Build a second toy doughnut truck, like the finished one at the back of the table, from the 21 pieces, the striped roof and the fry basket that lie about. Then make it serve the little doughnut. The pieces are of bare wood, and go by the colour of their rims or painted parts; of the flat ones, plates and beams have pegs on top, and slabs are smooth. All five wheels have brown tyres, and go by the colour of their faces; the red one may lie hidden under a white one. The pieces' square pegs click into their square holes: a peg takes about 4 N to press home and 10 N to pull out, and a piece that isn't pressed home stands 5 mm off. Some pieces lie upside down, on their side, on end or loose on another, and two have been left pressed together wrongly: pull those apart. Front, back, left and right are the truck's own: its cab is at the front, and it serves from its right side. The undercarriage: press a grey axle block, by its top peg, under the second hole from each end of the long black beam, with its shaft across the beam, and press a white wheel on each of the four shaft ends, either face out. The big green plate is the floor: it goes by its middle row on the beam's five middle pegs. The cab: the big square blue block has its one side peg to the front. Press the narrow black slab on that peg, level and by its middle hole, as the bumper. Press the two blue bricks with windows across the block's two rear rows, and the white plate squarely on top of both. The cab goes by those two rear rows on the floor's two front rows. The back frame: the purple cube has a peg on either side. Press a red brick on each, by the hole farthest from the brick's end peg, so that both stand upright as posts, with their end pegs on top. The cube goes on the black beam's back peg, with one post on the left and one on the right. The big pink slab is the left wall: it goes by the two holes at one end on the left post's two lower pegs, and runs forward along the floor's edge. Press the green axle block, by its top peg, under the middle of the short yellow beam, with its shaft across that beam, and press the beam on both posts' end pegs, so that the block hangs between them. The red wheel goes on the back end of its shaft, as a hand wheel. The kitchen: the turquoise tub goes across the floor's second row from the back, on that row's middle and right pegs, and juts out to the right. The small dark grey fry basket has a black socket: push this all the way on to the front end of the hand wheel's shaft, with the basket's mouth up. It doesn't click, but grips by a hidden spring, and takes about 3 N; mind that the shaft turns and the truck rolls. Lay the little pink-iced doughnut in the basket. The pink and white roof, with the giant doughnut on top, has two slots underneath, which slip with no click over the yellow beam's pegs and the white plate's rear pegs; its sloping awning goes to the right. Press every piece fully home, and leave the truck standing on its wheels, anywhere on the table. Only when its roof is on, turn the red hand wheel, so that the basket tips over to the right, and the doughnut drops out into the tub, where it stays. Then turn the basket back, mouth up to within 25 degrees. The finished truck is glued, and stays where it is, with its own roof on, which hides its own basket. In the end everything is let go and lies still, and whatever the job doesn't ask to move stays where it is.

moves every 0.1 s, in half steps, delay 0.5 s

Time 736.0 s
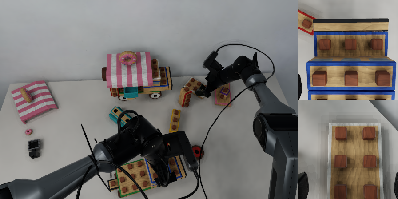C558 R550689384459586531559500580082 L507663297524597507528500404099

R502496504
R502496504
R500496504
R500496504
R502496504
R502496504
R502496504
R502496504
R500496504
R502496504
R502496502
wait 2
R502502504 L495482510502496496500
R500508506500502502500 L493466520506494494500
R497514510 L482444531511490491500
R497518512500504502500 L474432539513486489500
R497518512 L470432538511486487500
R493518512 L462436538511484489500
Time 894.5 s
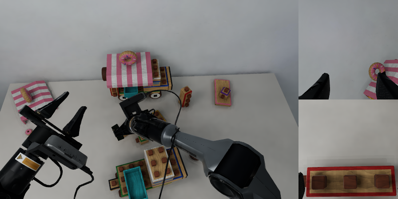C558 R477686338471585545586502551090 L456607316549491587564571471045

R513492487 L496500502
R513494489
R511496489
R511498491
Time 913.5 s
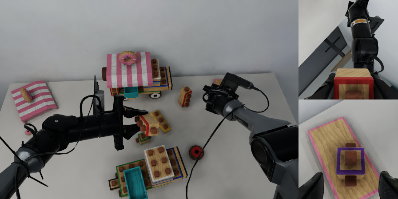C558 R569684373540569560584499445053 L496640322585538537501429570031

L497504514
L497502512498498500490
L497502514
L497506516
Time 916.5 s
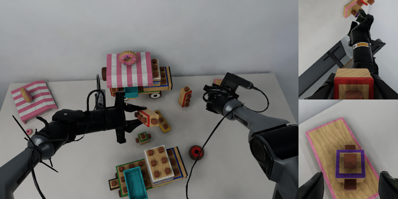C558 R571687376541569560583499445053 L495648329582543539499434575031

R504508508
R502504504
hold
R500500502502500500460
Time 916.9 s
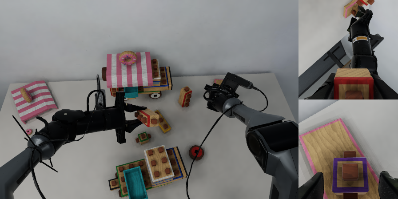C558 R572691378541569559583500444053 L495648329582543539499434575031

R500500502500500500460
R500500500500500500462
R500500500500500500470
R500500498500500500470
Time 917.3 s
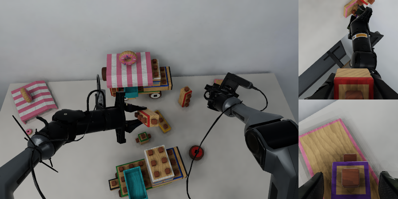C558 R573692379540569560583500444053 L495648329582543539499434575031

R500500498500500500470
R500490498
R500480498
R494456502500494498490
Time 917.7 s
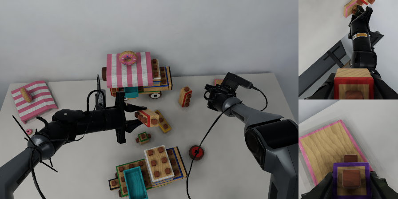C558 R573692379540569560583500444031 L495648329582543539499434575031

R490432507502486498490
R477420515506474494490
R467420522508462492490
R459428522509456490490
R455430520509452488490
R455430514509452484490
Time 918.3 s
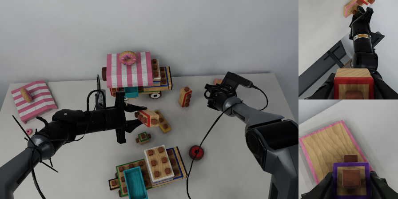C558 R572686380538569562585499448031 L495648329582543539499434575031

R459430510509454482490
R464430504509456478490
R468430500511456477490
R472428495511458473490
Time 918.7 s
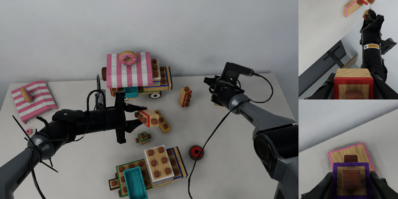C558 R567676383528565571594499465031 L495648329582543539499434575031

R476426493512460471490
R479428489512462469490
R479430487514464469490
R465444486513462475490
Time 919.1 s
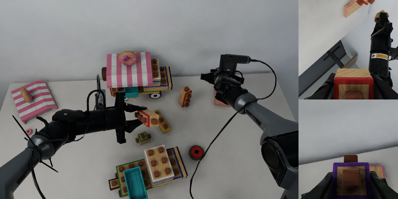C558 R561666385515559580599491488031 L495648329582543539499434575031

R451454485513458481490
R431462486512454493490
R419468486512454503490
R411466481512452509490
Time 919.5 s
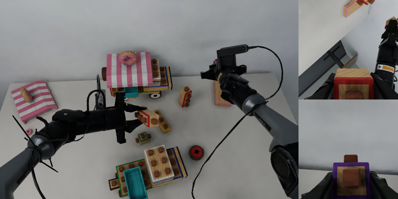C558 R557655384506551586597475508031 L495648329582543539499434575031

R407466477511452511490
R437474481508468508490
R441474475510468505490
R442474469512464501490
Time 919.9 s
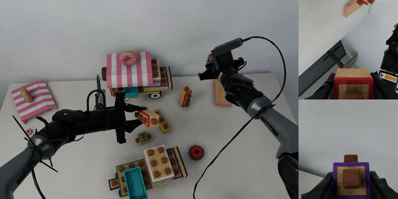C558 R548649383489545588591469528031 L495648329582543539499434575031

R444482459515460491490
R454490454515462483490
R465508448513462477490
R469522446511462475490
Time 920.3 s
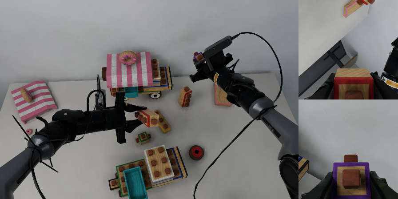C558 R537645381468540586585471545031 L495648329582543539499434575031

R463526440511460477490
R457526436513458479490
R452518429515454485490
R450512427515452489490
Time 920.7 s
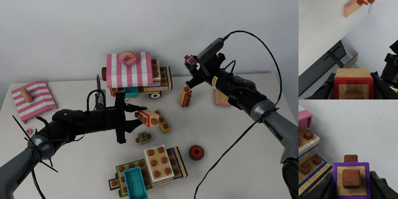C558 R530645374453538580571463559031 L495648329582543539499434575031

R448508421514452493490
R450504419514452495490
R455502413516452499490
R457500412516452501490
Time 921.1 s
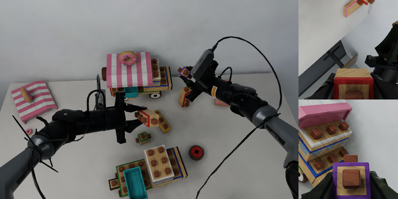C558 R524650365441540570551451571031 L495648329582543539499434575031

R459498408518454503490
R463494412518456505490
R474492432514468505490
R479490443512474505490
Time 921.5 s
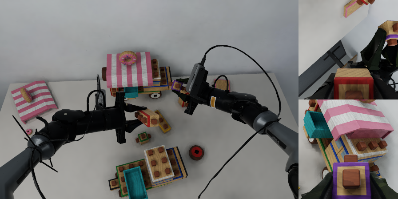C558 R517653353426539555529444578031 L495648329582543539499434575031

R483488449510478507490
R485490449510478507490
R486490455508480506490
R484488465506486504490
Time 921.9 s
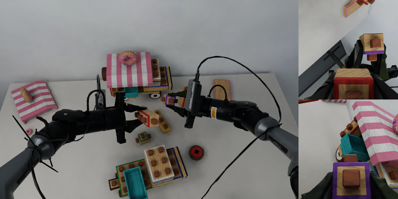C558 R512654341414534539511438578031 L495648329582543539499434575031

R483488473504492504490
R481488479502496504490
R479488479502496504490
R483488483
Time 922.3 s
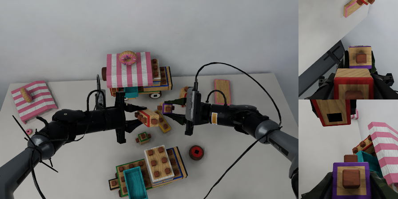C558 R509653334410531530503435576031 L495648329582543539499434575031

R483490487
R483490489
R486492491
R492494496
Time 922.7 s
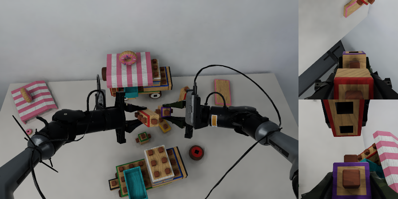C558 R508652332409530527501434575031 L495648329582543539499434575031

R496494496
R496494496
R496494496
R496496496
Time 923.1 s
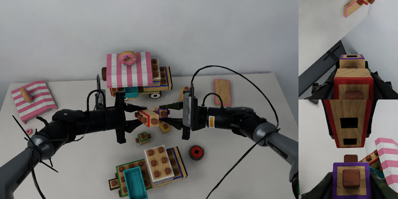C558 R506651330408529526500434575031 L495648329582543539499434575031

R496496496
R496496498
R498496498
R498496498
R498496498
R498498498
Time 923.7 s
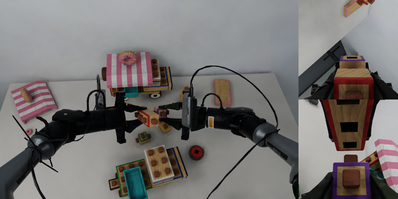C558 R505651330408529527501434575031 L495648329582543539499434575031

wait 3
R496496498
R494496498
R494496500
R492494500502500498490
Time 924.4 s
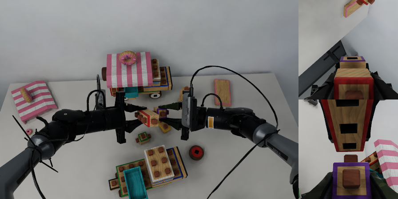C558 R505651330408529527501434575031 L495648329582543539499434575031

R494494500
R494492500
R496494500
R498494502
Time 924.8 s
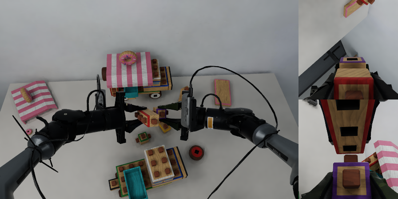C558 R505651330408529527501433575031 L495648329582543539499434575031

R498494502
R498494502
R498494502
R500494502
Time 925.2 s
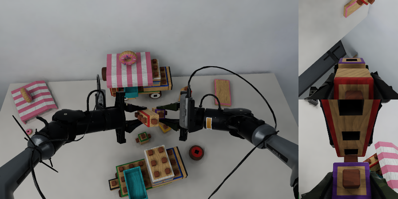C558 R504651329408529527500433574031 L495648329582543539499434575031

R500494502
R500496504
R500496504
R500496502
R500496502
R500496504
R500496502
R500496502
R500496504
R500496504
R500496502
R500496502
R500496502
R500496504
R500496504
R500496502
hold
hold
R500498504
R500496504
R500496504
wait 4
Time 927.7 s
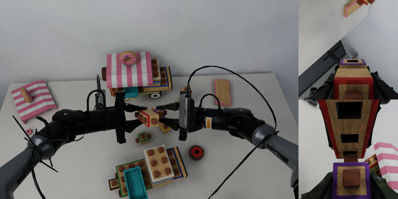C558 R504650330408529528501433574031 L495648329582543539499434575031

hold
hold
hold
hold
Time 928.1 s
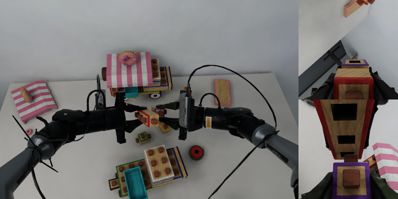C558 R503649330408529528501433574031 L495648329582543539499434575031

hold
R500502500
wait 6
R500502500
R500504500
hold
hold
hold
hold
hold
R502502498
hold
hold
hold
hold
R498502498
R496500496
R494500496
R494500496
R494500496
R494500494500498500490
R494498494
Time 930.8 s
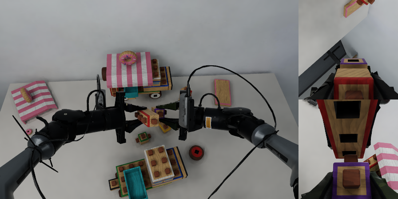C558 R503650330408529527501433574031 L495648329582543539499434575031

R492498494
R492498494
R490498493500496500490
R492498492
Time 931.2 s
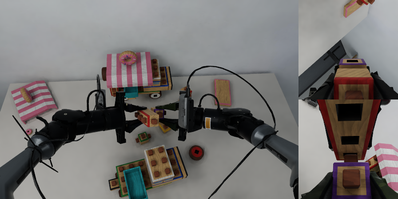C558 R503650329408529527501433574031 L495648329582543539499434575031

R492498494
R492498492
R492498494
R492498494
R492498494
R492498492
R492498492
R500500500500500500490
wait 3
R498498500
R498496500502500498490
R496494500
R494494500
R486488493502498502490 L504500496
R481482485502494504490 L506502494500502500490
R475476479502492506490 L511502491498504500490
R471474474504488508490 L513502489
R468468468503486510490 L517502487498506498490
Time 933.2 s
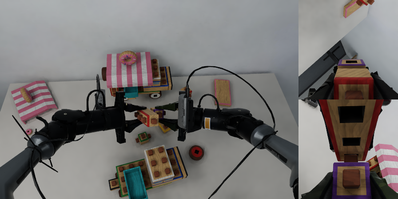C558 R503650329408529527501433574031 L494648329582543539499434575031

R462460460503482512490 L521502483496508498490
R458454454505478514490 L523502479496510498490
R457450450505476516490 L525502477496510498490
R459450450505476516490 L525502477496510498490
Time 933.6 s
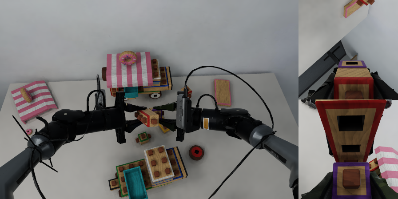C558 R501650329408529527501433574031 L495648329582543539499434575031

R459450450505478514490 L525502479496510498490
R466462462503482512490 L519502483496508498490
R474470471504486508490 L513502487498506498490
R479476477504490506490 L511500491498504498490
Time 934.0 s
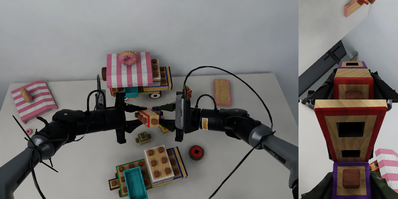C558 R500649328408528526501433574031 L495648329582543538500434575031

R481480483502492504490 L508500492498502500490
R483480483502492504490 L508500492
R487484487502494504490 L506500494
R489486489502496502490 L504500496500502500490
R492490494502498500490 L502500498
R494492498502500500490 L500500500500500500490
R498496502502502498490 L500498502
R500496502 L498498502
R500496500
R498496500
R498496500
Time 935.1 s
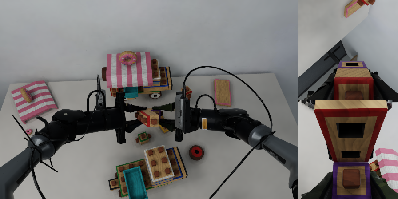C558 R500650328408529527501433574031 L495649329582543538500434575031

R500496500
R500496500
R498496500
hold
R500496500
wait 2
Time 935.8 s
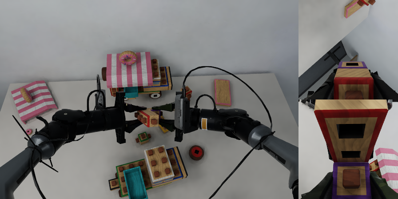C558 R500650328408529527501433574031 L495649329582543538500434575031

hold
hold
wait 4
R498500500500500500514
R500500500500500500511
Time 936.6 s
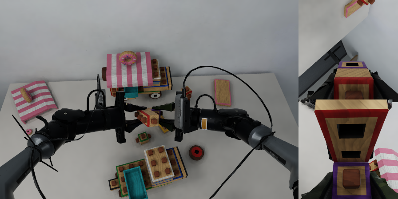C558 R500649328408529527501432574031 L495648329582543538500434575031

R500500500500500500509
hold
R502498504
R502498504
R502498504
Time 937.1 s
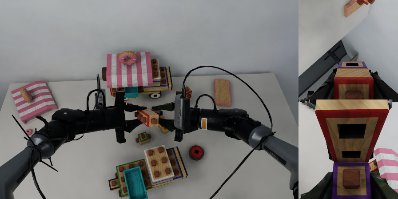C558 R500649328408529527500432574041 L495648329582543538500434575031

R502498504
R502498504
hold
R508498500
R514498497
R524494491
R535492488
R535494486
R531494484
R523496483496496502500
R517498485496496502500
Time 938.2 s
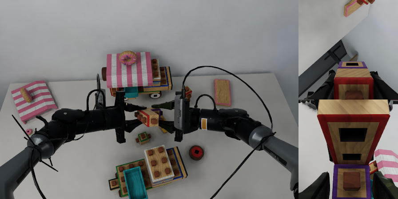C558 R501648328408529528500431573041 L495648329582543538500434575031

R516490495498502504500
R518482505502508504500
R525464519508518504500
R534450532512526505500
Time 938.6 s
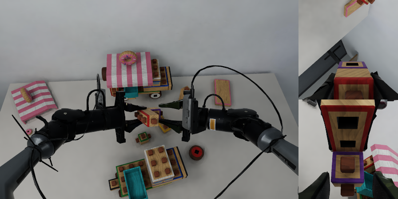C558 R506647327409529528500431572041 L495648329582543538500434575031

R542444540512532505500
R544444540512532507500
R540450536510528507500
R536454530510526507500
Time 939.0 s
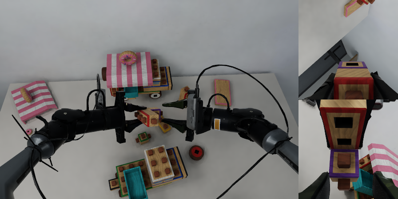C558 R508644328409528531502429570041 L495648329582543538500434575031

R531464524508520504500 L498506494500496508490
R525470519506516504500 L497512490499494514490
R519462517510514503500 L489514483503486524490
R515450519514512501500 L481512477506482532490
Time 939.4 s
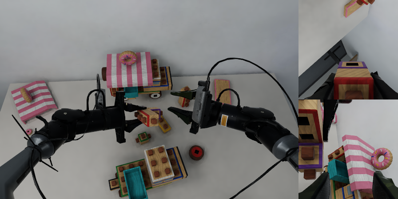C558 R514635333415523547514424563041 L495648329582543538500434575031

R519432527518518501506 L477504477512480533490
R522420531520522503506 L475498479516478529490
R522426531518522503500 L477496483517480523490
R532442544512528509505 L475504481519480523490
